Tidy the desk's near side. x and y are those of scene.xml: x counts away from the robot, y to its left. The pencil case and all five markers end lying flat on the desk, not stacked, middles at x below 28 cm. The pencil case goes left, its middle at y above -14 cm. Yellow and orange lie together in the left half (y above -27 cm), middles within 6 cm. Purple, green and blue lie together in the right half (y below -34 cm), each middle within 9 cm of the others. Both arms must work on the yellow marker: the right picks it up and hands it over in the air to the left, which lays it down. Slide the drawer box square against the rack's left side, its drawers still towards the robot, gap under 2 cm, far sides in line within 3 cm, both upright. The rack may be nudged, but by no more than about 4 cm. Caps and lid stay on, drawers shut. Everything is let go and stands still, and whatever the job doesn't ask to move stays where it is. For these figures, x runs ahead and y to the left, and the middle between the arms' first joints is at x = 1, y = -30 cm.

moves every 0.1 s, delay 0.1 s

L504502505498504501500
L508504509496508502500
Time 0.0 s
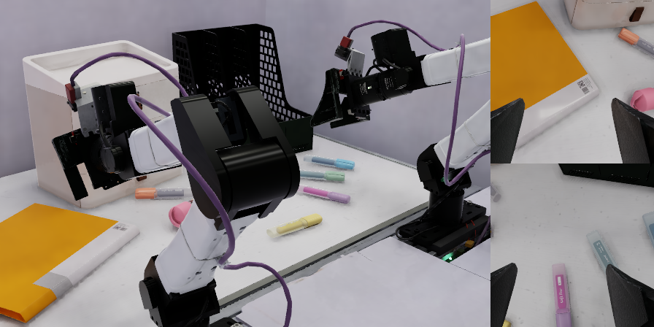C522 R539609585420539546558530575082 L438606507454531583583481553082

L515506517493515503500
L522505524492522505500
L526502530491527506500
L527498532492529508500
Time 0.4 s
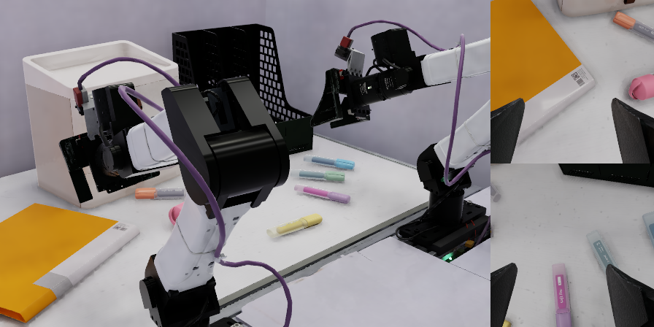C522 R539609585420539546558530575082 L442611510463538585588485546082

L527497532492530508500
L528495531493530509500
L528497531493530508495
L529500529492531508495
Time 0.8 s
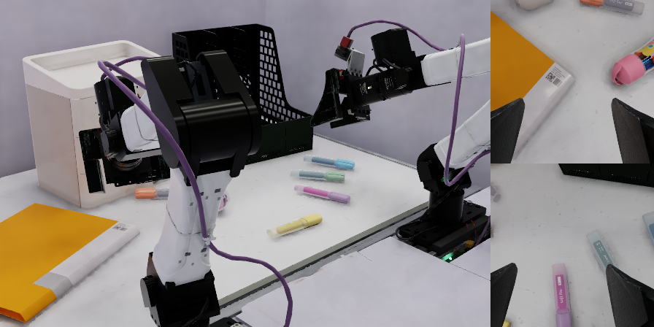C522 R539609585420539546558530575082 L450614519485548587598494520081

L529501529492531507495
L529501528492531507500
L530502527492531507500
L531503526492531506500
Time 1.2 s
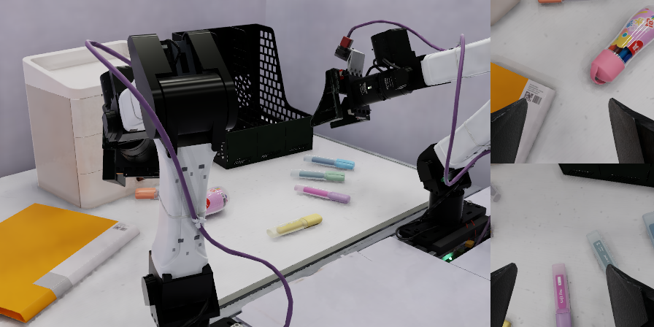C522 R539609585420539546558530575082 L457616528505556583600500494076

L531504525491531506500
L531504524491531505500
L531505523491531505500
L530505520491529504500
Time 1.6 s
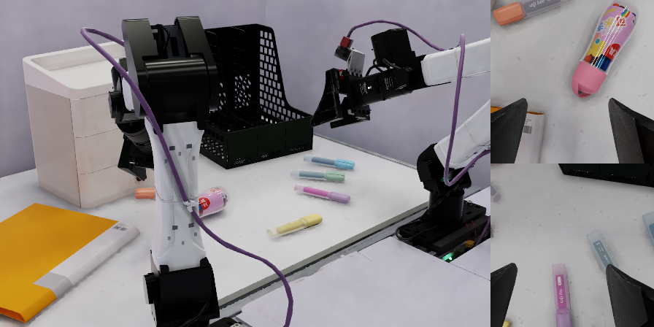C522 R539609585420539546558530575082 L464619536522565573595503469076

L524503512493523503500
L522502509494521502500
L519501506495518501500
L519500509495518501500
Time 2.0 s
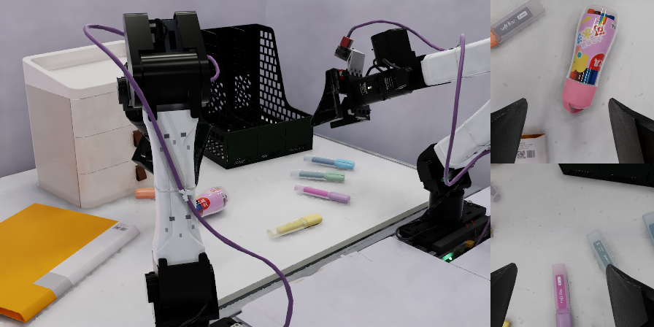C522 R539609585420539546558530575082 L469621541531571563587504452076

L518500508496516500500
L516499505497514499500
L514498503497512499500
L514497504498511499500
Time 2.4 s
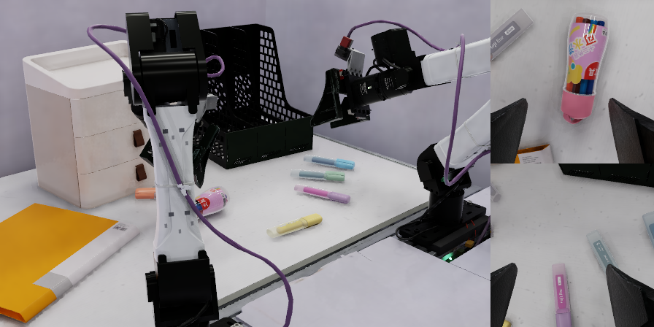C522 R539609585420539546558530575082 L471623543536575556582504443076

L515497506498512499500
L515498505498512498500
L513497504498510498500
L511496501499508497500
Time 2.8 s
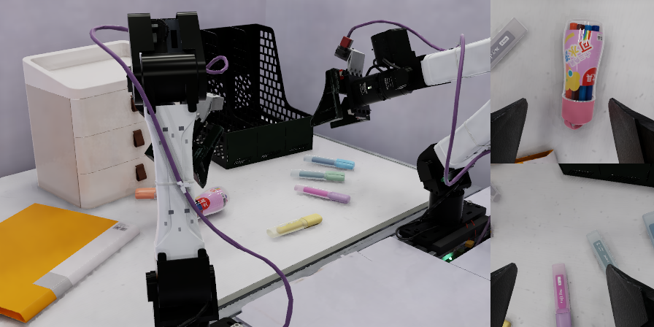C522 R539609585420539546558530575082 L473624545538577551578503437076

L510495500500506497500
L509494500500505497500
L509494501501505497500
L509493501501505497500
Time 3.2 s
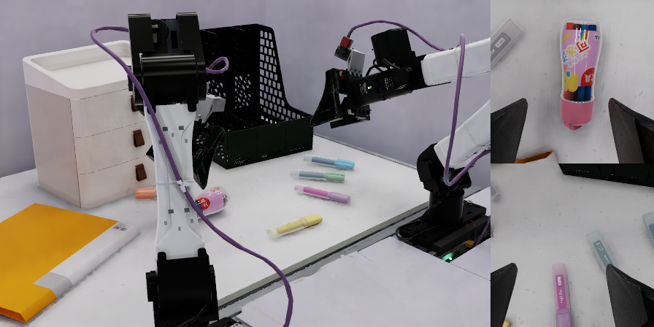C522 R539609585420539546558530575082 L474624545538578550577503436076

L509494501501505497500
L508494501501504497500
L506497501501503498500
L503499500
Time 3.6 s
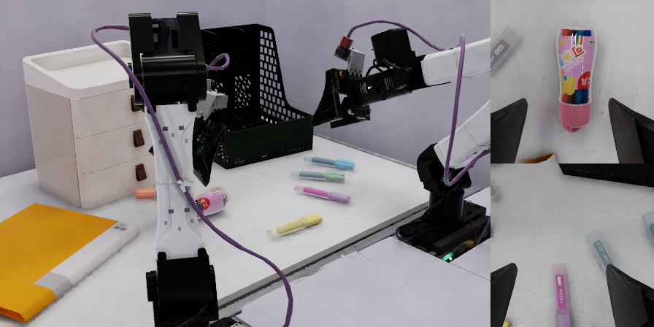C522 R539609585420539546558530575082 L475622545542576549575502433076

hold
hold
hold
hold
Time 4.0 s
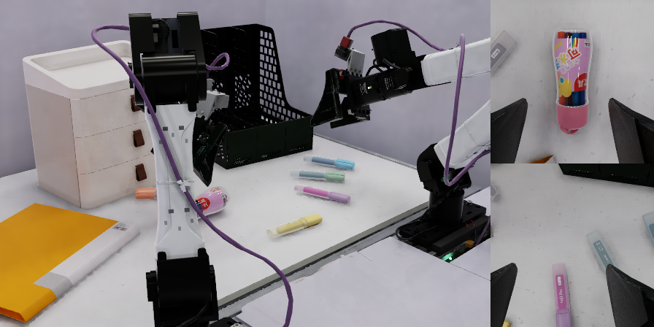C522 R539609585420539546558530575082 L476622545543576549574501433076

hold
L503506504500498500500
L507513508
L510519511500497500500
L511524513500496500500
L505529510500495500500
L500534505499495501500
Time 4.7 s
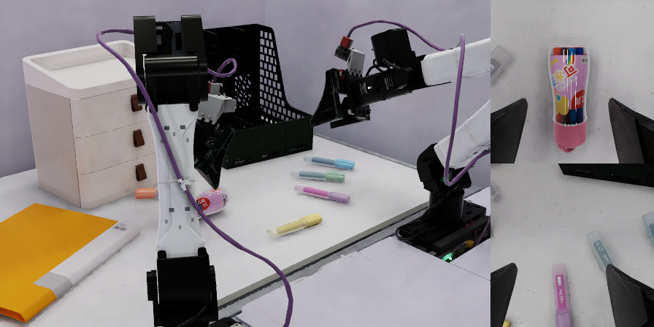C522 R539609585420539546558530575082 L481627549545575549573501431076

L495536501499495501495
L494535500499496502500
L494527501500496502500
L494520501501496502500
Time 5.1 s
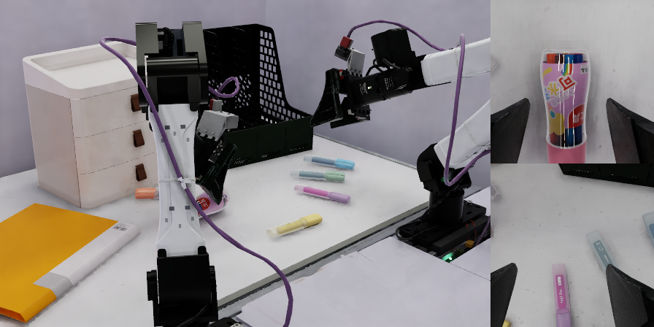C522 R539609585420539546558530575082 L481636549545575548573499432072

L494514501501496502500
L494511499500496502500
L495510498499496502500
L495510497498496502500
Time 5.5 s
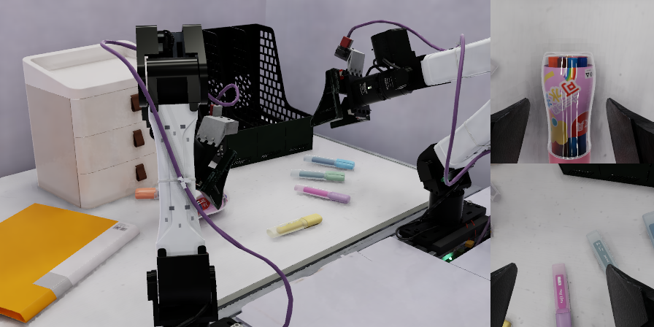C522 R539609585420539546558530575082 L481637550545574550573501432072

L495510496498496502500
L494510496498496502500
L494510496498496502460
L495509496498496502460
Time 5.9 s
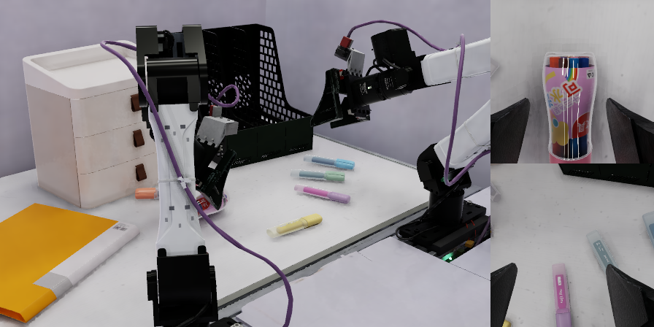C522 R539609585420539546558530575082 L481638550544575550574501433066

L496505498499497501460
L497504498499498501460
L497504498499499501460
L498504497499500502460
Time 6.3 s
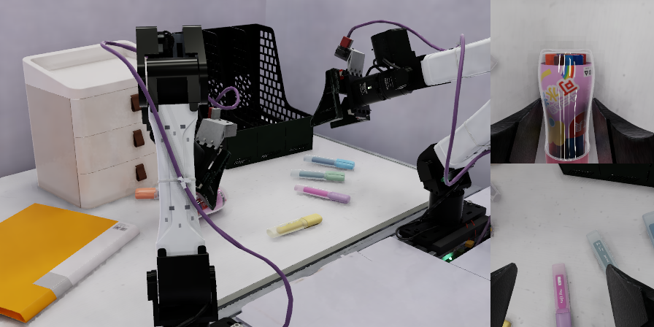C522 R539609585420539546558530575082 L480638550543575550576501435045

L499497497
L499490497
L498473496
L498456496
L498457496
L501458500
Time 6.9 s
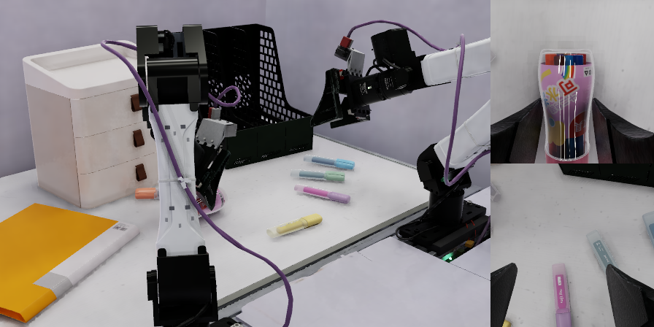C522 R539609585420539546558530575082 L480637547541579547577499436045

L502462504505502499490
L503466506506502499490
L503467508507502499490
L503466511508502499490
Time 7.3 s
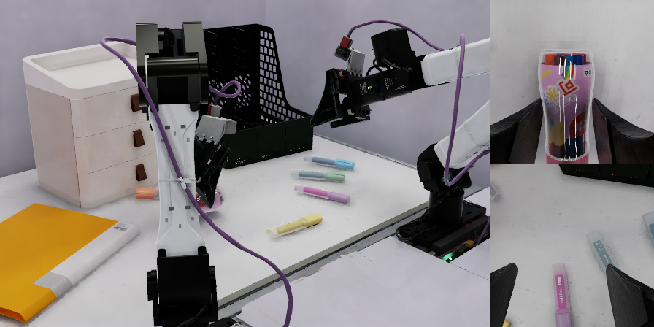C522 R539609585420539546558530575082 L479636546540580545577497436045

L502468511508502499490
L502476508506502499490
L503490503503502498490
L504502498500502498490
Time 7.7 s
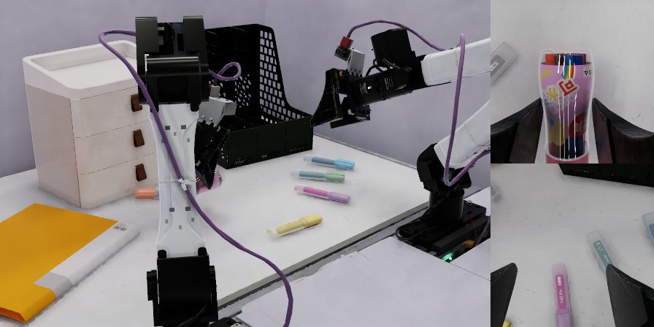C522 R539609585420539546558530575082 L479626549540576551577503436045

L504508497498502498490
L503508498
L502508498
L501508498
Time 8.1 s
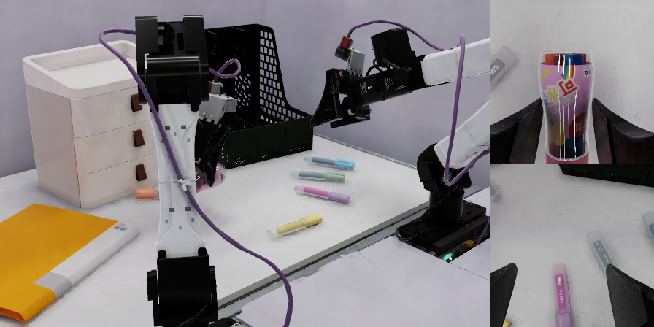C522 R539609585420539546558530575082 L480626549542576551575502434045

L501508498
L500508498
L500507499
L500507498
L500506499
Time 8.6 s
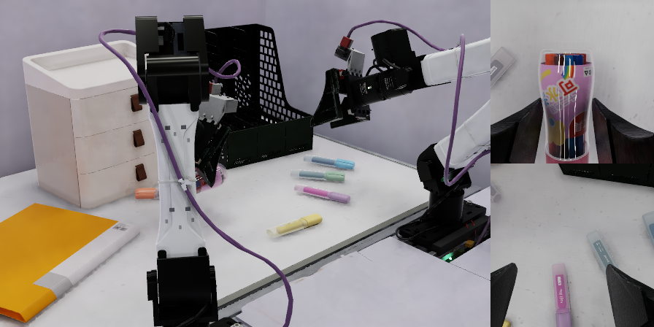C522 R539609585420539546558530575082 L480627549542576550575502434045

L500503499
hold
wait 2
L494501489
L489501479
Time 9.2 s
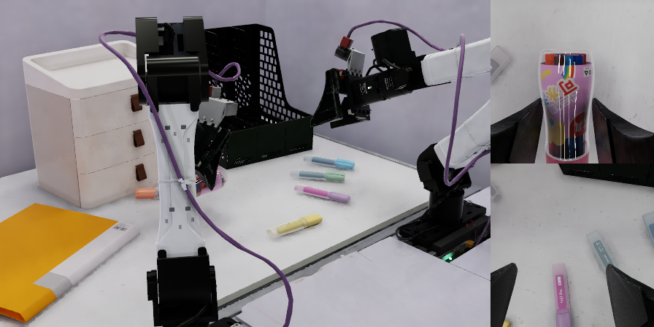C522 R539609585420539546558530575082 L480628549542576549575501434045

L483501468501499500490
L477490465504498501490
L474480467508498501490
L480477480509500502490
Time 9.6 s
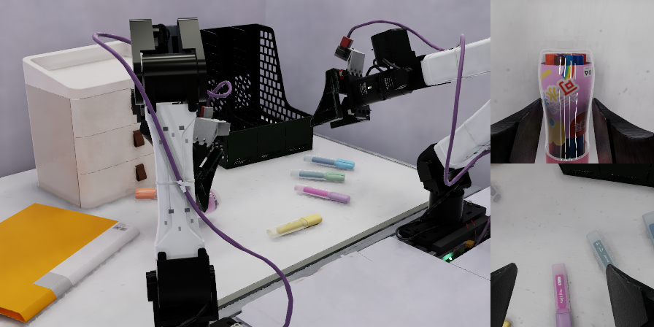C522 R539609585420539546558530575082 L475633535541579545577496436045

L482481479508501501490
L482487475506501501490
L480492464504501501490
L483490471504500501490
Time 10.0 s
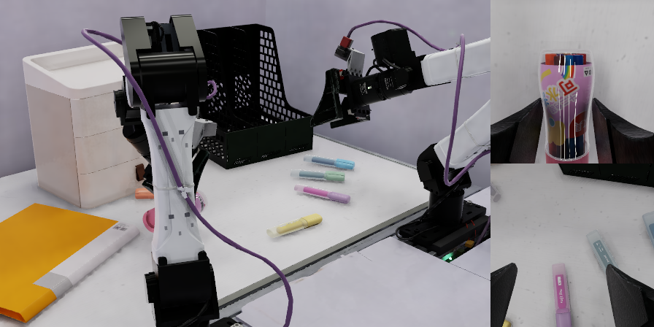C522 R539609585420539546558530575082 L469632526541578548578498437045

L484489471504501501490
L485490469504501500490
L482494460
L485494466
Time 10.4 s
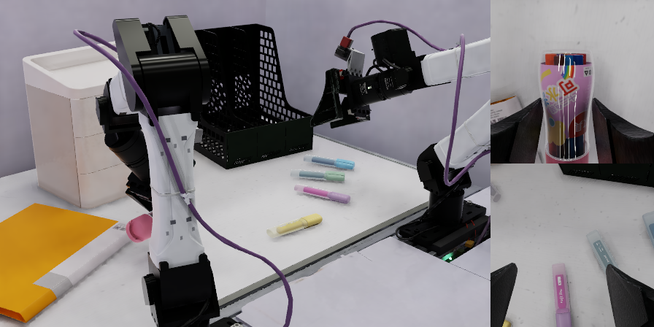C522 R539609585420539546558530575082 L463631517539577550579500438045

L486493466
L488494465502503500490
L485496458
L489496464
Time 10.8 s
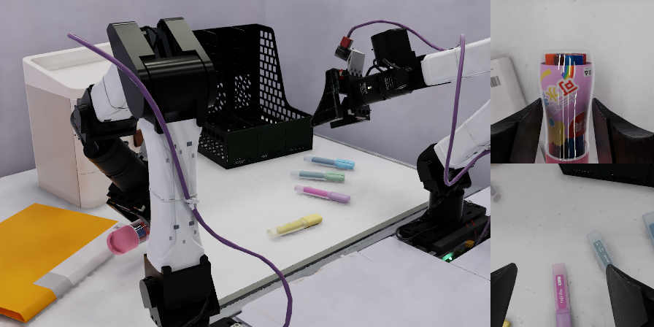C522 R539609585420539546558530575082 L456631507538577551579502439045

L490499464500502500490
L492501465
L491503462
L494501471
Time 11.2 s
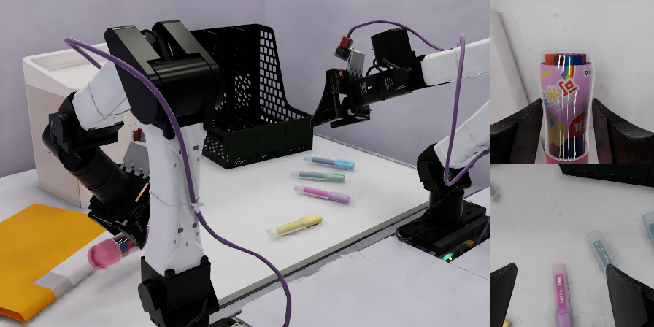C522 R539609585420539546558530575082 L452632498537577552580502439045

L501499479503503497490
L505498485505503495490
L506503489505502494490
L506507492504502495490
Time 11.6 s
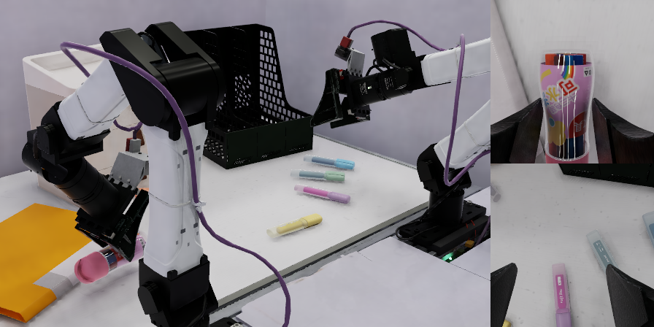C522 R539609585420539546558530575082 L448634492538576553579503439045

L508508497502502496490
L507509499501501497490
L504509500
L503506500
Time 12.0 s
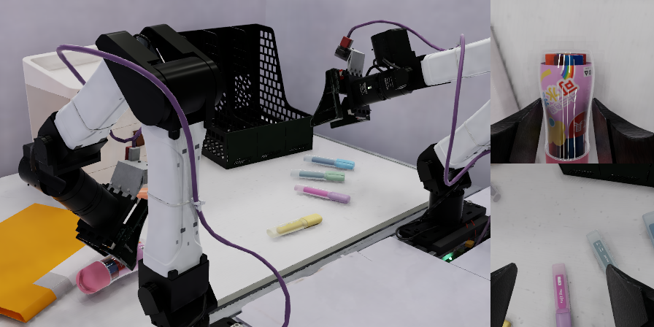C522 R539609585420539546558530575082 L450637490540575553579502438045

L501505499500500498490
L500504497498500499490
L498505495497500501490
L498505495497500501490
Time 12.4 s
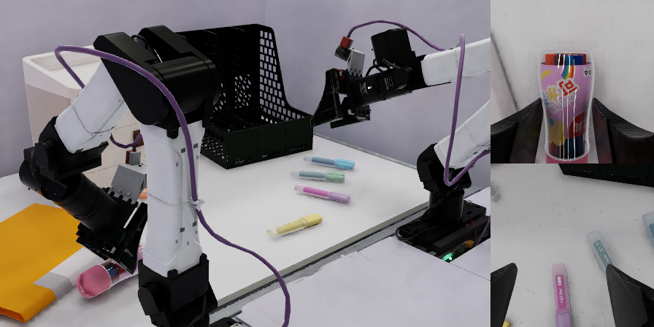C522 R539609585420539546558530575082 L450638490540575553578503438045

L498505495497500501490
L498505495497500501490
L498505495497500501490
L498505495
L498505495497500501530
L498505495497500501529
L498505495497500501528
L501500497
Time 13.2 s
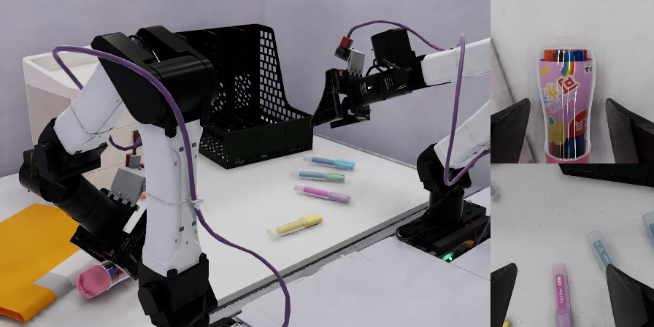C522 R539609585420539546558530575082 L449641489539577551578502437073

L502497500
L502496501
L502496501
L502496501
L502496501
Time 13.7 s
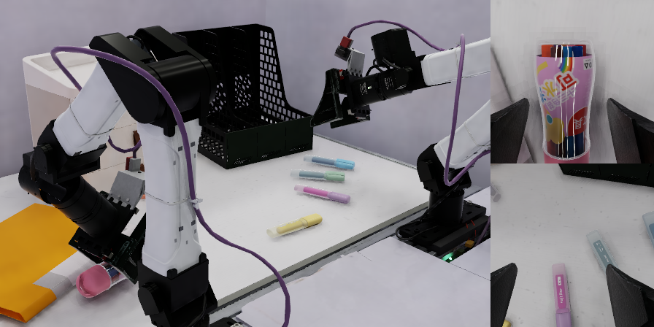C522 R539609585420539546558530575082 L448641489538577550578502437073

L502497501
L502498501
L502499501
L502499501
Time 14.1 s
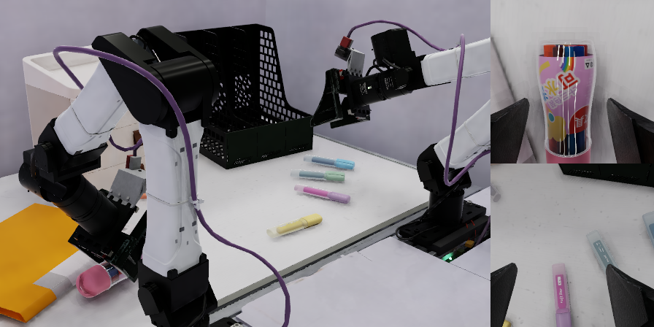C522 R539609585420539546558530575082 L448640489538577551578503438073

L502499501
L502499501
L502499501
L502500501
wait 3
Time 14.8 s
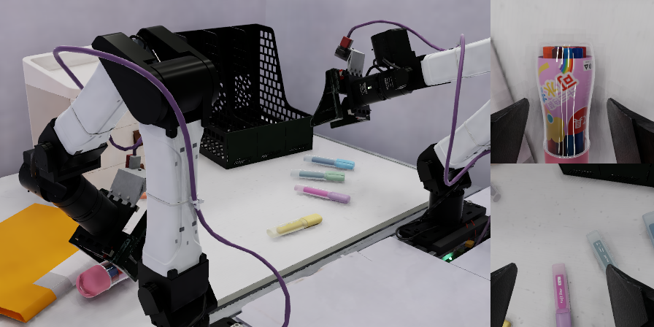C522 R539609585420539546558530575082 L449640489538577552578503438073

hold
R502503505500499497500 L500497500
R504507509500497494500 L500494500
R508515520500494487489 L500483500
R510517529501491483489 L499473501
R511519534502487479484 L497458502
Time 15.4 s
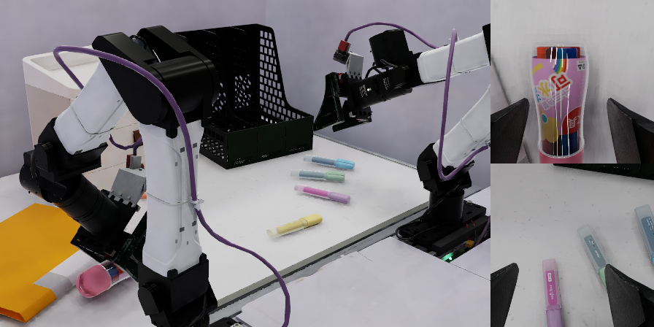C522 R542614590424548544561526575072 L450638488540577550578500438073

R512521533503485478492 L497450503
R509513521504486484494 L499460501
R509513521504486484491 L502467498499496499500
R511516523502486482492 L503472495497493497500
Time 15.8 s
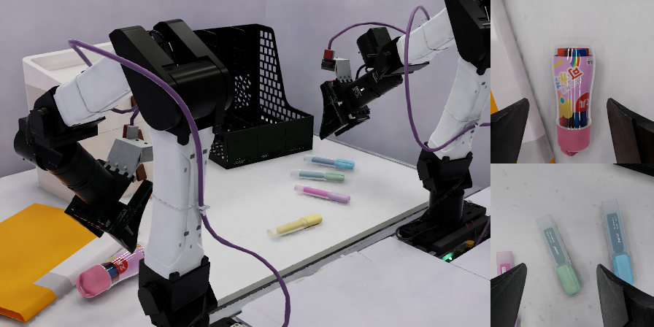C522 R545621599431562537558516580063 L448627490537576553578504438073

R509512520502489485494 L502477496497493498500
R512516524501489483492 L498479498497488499500
R516519524501489480492 L496484497495482499500
R513514521501491484494 L496490497495485500500
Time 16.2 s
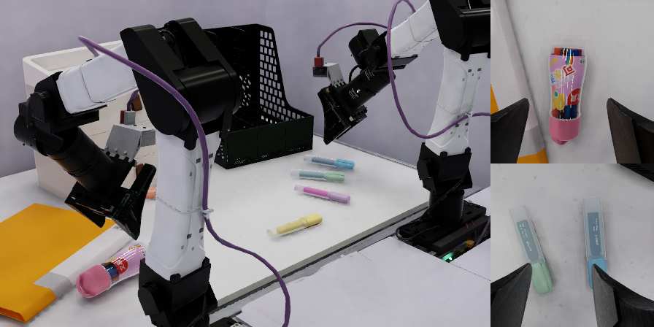C522 R548626607438573529550507587049 L450620489536576554584498446073

R512512517501493486500 L493492497494481500500
R512509509501494489500 L490495496492478501500
R509504508501496492500 L489496495491474501494
R506501507500497495500 L489496496491472502494
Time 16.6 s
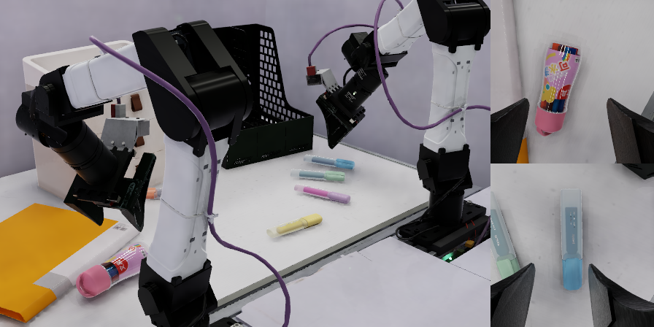C522 R550630611446580526544501590049 L450618488529578555593492463072

R504500502500498497500 L488497495490471502494
R503498501 L488498495490470501500
R502498501 L486499495490469501500
R502498501 L486498495490469502500
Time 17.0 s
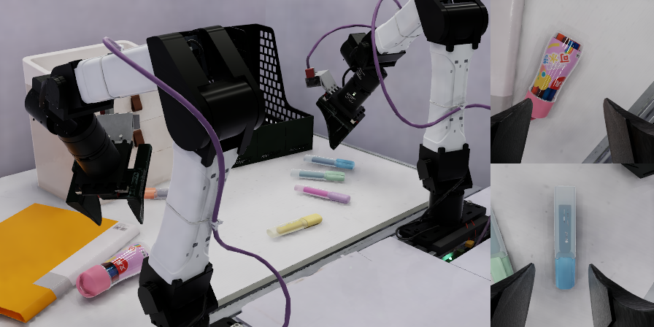C522 R551631612447581526543499590049 L450616486518582554598487488067

R501498501 L486498495490469502500
R501498501 L485497495490469502500
L484496495491468503494
L483494496491468504494
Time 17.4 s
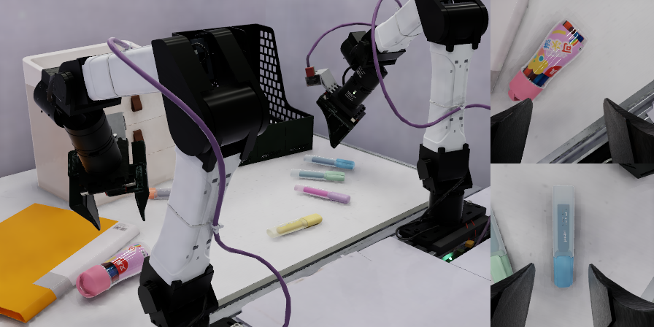C522 R551630612447581526543499590049 L450616484508587548597482516065

L482491497492468505494
L482489497492468505500
L481487497492468505500
L482488497492468505500
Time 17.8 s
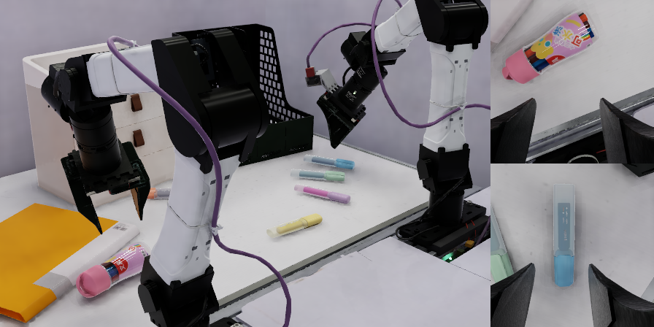C522 R552630612447581525543499590049 L450615483499591542590483540060

L483489496491468504500
L483491495491468504500
L484491494490468503494
L484491494490468504494
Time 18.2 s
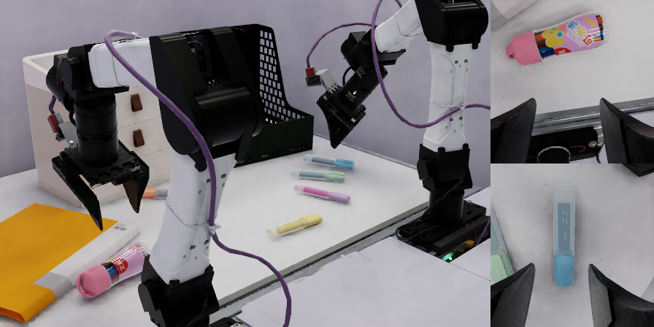C522 R552630612447581525543499590049 L448613482490595531573486567058

L484491494490468504494
L484491494490469504500
L485491494490470504500
L485491494491471504500
